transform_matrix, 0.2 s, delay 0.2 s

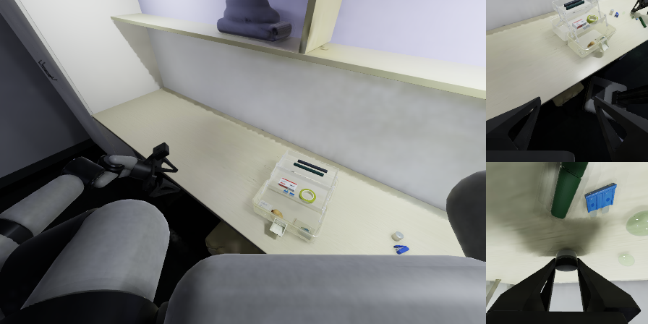R 173 -602 23, 26 -34 -90, 79 61 0, 35. L 462 292 200, 22 -71 -67, -94 -33 4, 90. Base. Camera 62 58 683, 71 1 -71, 1 -100 0
right matrix: -0.553 0.791 0.261 0.173 0.716 0.611 -0.337 -0.602 -0.426 0.001 -0.905 0.023; gripper: 0.035
left matrix: 0.248 -0.944 0.218 0.462 -0.626 -0.328 -0.708 0.292 0.740 0.039 -0.672 0.200; gripper: 0.090
base: 0.000 0.000 0.000

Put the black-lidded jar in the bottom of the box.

right matrix: -0.560 0.784 0.267 0.170 0.713 0.621 -0.326 -0.595 -0.421 0.008 -0.907 0.057; gripper: 0.026
left matrix: 0.250 -0.943 0.218 0.462 -0.625 -0.329 -0.708 0.292 0.740 0.041 -0.672 0.200
